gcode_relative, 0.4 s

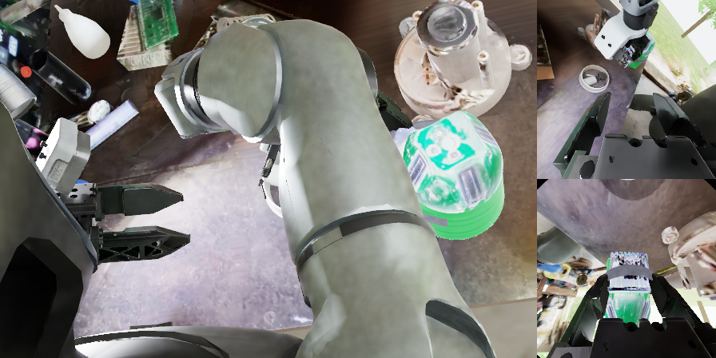R 243 -103 86, -22 -49 -84, 94 -35 -4, 51. L 192 82 147, 11 -89 -45, -78 -36 52, 61. Camera -27 -202 705, 38 31 -87, 0 -94 -34

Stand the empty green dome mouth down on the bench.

T1 G91 G1 X-3.7 Y-9.8 Z-12.2 A-3.2 B0.6 C-0.6 S10.0
T2 G91 G1 X0.0 Y0.0 Z0.0 A0.0 B0.0 C0.0 S61.6
